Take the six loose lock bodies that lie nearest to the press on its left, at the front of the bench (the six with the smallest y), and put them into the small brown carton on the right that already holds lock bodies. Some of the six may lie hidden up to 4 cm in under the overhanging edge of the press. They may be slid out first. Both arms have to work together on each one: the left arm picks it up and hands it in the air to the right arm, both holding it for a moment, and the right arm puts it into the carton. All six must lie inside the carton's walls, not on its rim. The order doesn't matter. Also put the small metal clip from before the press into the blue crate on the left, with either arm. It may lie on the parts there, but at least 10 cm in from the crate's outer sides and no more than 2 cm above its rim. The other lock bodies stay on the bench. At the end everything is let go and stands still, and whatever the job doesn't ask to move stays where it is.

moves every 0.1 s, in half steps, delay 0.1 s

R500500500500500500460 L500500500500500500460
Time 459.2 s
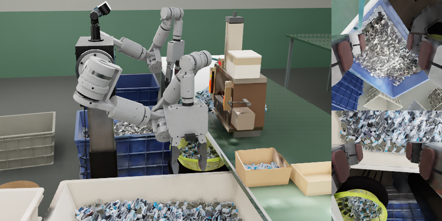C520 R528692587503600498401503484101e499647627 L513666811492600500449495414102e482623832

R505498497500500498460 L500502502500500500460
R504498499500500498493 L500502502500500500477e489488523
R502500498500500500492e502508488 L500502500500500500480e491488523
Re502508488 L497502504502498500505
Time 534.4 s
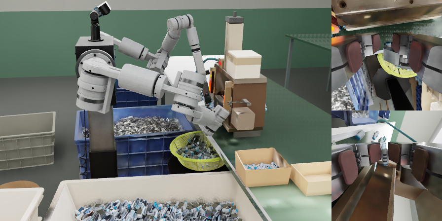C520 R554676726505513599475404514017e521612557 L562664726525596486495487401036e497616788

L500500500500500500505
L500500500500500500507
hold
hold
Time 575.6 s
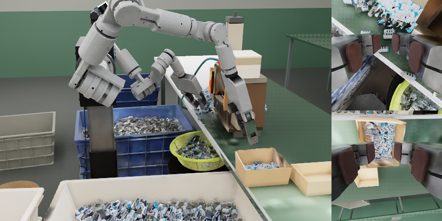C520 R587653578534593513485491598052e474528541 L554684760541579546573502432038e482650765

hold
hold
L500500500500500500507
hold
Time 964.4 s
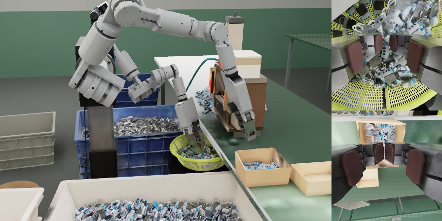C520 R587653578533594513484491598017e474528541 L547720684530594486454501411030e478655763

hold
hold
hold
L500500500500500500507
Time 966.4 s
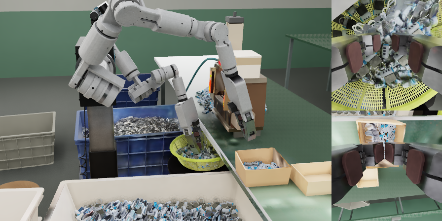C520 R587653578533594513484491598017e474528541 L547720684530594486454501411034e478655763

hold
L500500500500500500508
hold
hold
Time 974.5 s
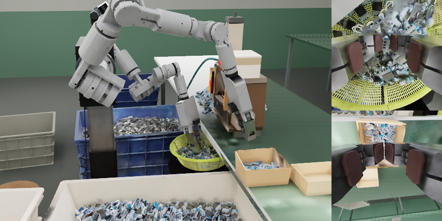C520 R587653578533594513484491598017e474528541 L547718683528595487454501411028e480651760

L500498498500500500507
hold
hold
L500500500500500500508
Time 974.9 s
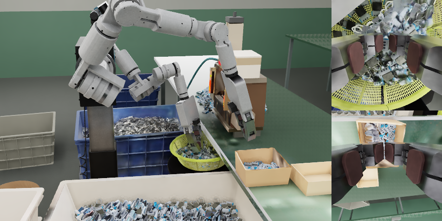C520 R587653578533594513484491598017e474528541 L547718683528595487454501411030e480651760

hold
hold
hold
L500500500500500500507
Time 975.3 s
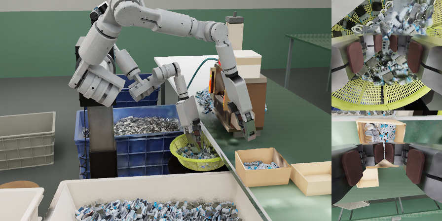C520 R587653578533594513484491598017e474528541 L547718683528595487454501411032e480651760

hold
hold
L500500500500500500508
hold
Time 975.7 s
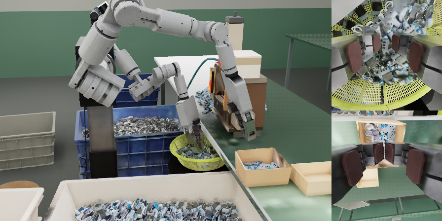C520 R587653578533594513484491598017e474528541 L547718683527595487454501411036e480651760

hold
L500500500500500500505
hold
hold
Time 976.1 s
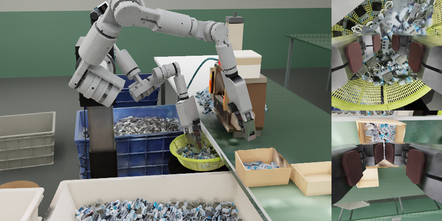C520 R587653578533594513484491598017e474528541 L547718683527595487454501411034e480651760

hold
L500500500500500500508
hold
hold
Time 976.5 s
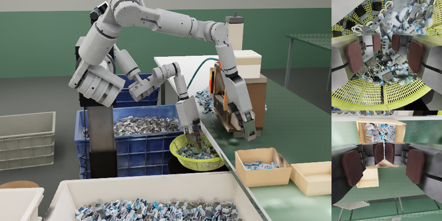C520 R587653578533594513484491598017e474528541 L547718683527595487454501411032e480651760

hold
L500500500500500500508
hold
hold
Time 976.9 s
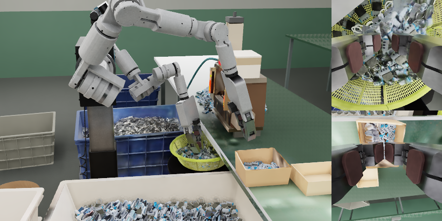C520 R587653578533594513484491598017e474528541 L547718683527595487454501411030e480651760

L500500500500500500506
hold
hold
hold
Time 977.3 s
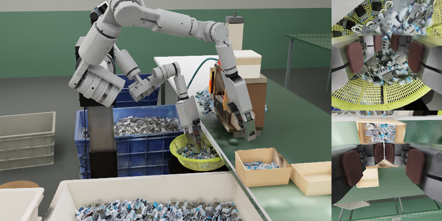C520 R587653578533594513484491598017e474528541 L547718683527595487454501411028e480651760

L500500500500500500508
hold
hold
L500500500500500500506
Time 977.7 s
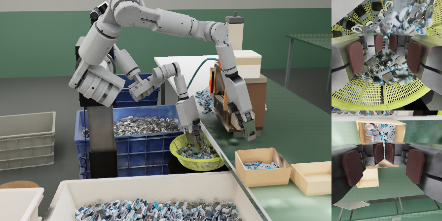C520 R587653578533594513484491598017e474528541 L547718683527595487454501411029e480651760

hold
hold
hold
L500500500500500500509
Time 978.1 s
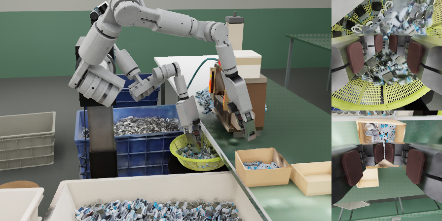C520 R587653578533594513484491598017e474528541 L547718683527595487454501411030e480651760

hold
hold
L498500500500500500506
hold
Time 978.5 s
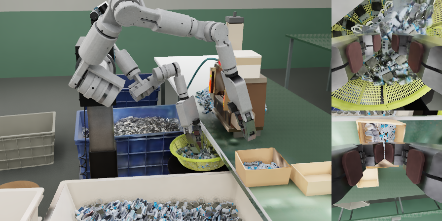C520 R587653578533594513484491598017e474528541 L547718683527595487454501411035e480651760

hold
hold
L500500500500500500506
hold
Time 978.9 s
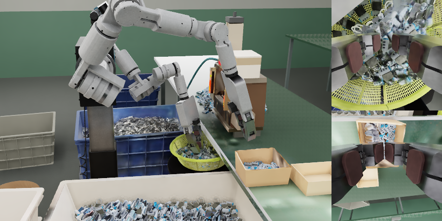C520 R587653578533594513484491598017e474528541 L547718683527595487454501411035e480651760

hold
L500500500500500500507
hold
hold
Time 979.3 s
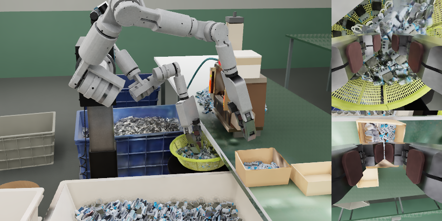C520 R587653578533594513484491598017e474528541 L547718683527595487454501411031e480651760

L500500500500500500505
L500500500500500500507
hold
hold
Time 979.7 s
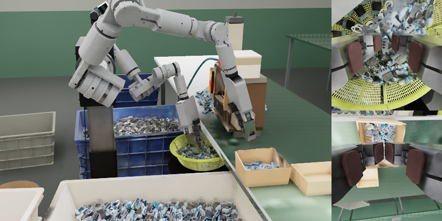C520 R587653578533594513484491598017e474528541 L547718683527595487454501411029e480651760

L500500500500500500507
hold
hold
L500500500500500500505
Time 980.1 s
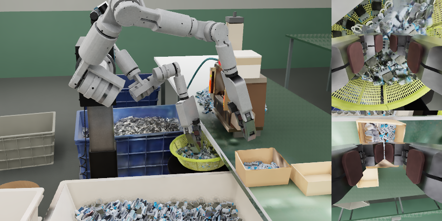C520 R587653578533594513484491598017e474528541 L547718683527595487454501411028e480651760

L500500500500500500506
hold
hold
L500500500500500500508
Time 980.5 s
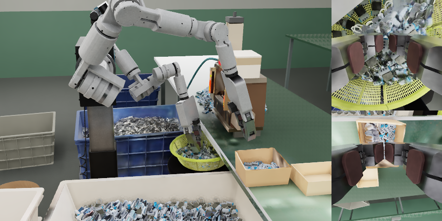C520 R587653578533594513484491598017e474528541 L547718683527595487454501411030e480651760

hold
hold
L500500500500500500505
hold
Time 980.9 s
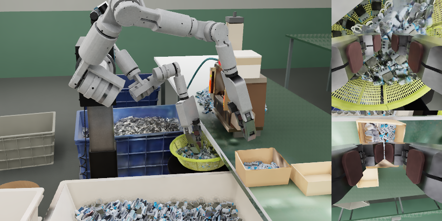C520 R587653578533594513484491598017e474528541 L547718683527595487454501411035e480651760

hold
hold
L500500500500500500509
hold
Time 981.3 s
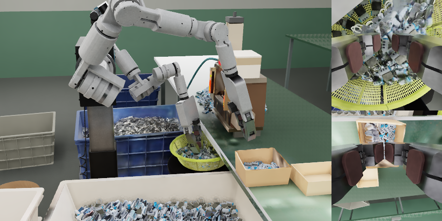C520 R587653578533594513484491598017e474528541 L547718683527595487454501411036e480651760

hold
L500500500500500500506
hold
hold
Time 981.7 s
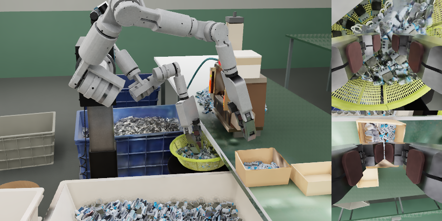C520 R587653578533594513484491598017e474528541 L547718683527595487454501411034e480651760

hold
L504502501500504500514
L508502499500506500507
L508502501
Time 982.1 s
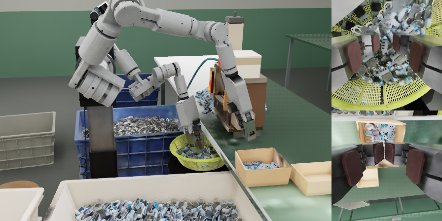C520 R587653578533594513484491598017e474528541 L547717682527595486453501412036e480651760

L502504500500502500507
L500508500
L500510500
L500512500
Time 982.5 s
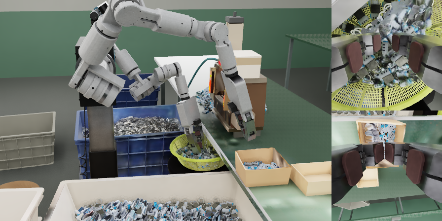C520 R587653578533594513484491598017e474528541 L548718682527595485452501413034e480651761

L500510500500500500509
L500508502
L500508500
L500506500500500500491
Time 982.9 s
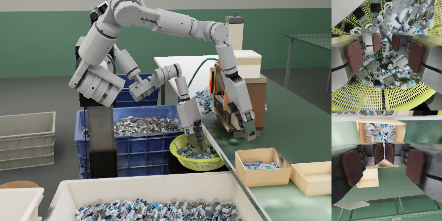C520 R587653578533594513484491598017e474528541 L548719682527595485452500412034e480651761

L500504500500500500495
L498502500500500500496
L500502500500500500494
hold
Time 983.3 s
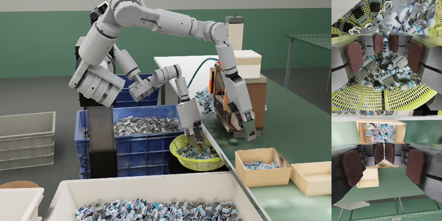C520 R587653578533594513484491598017e474528541 L548720682527595485452500412016e480652762

L500502502500500500505
L500502500
L500504500
L500504500
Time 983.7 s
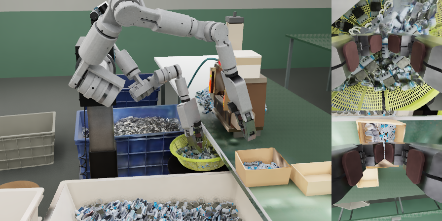C520 R587653578533594513484491598017e474528541 L548721682527595485452500412016e480652762

L498504500
L498504500
hold
hold
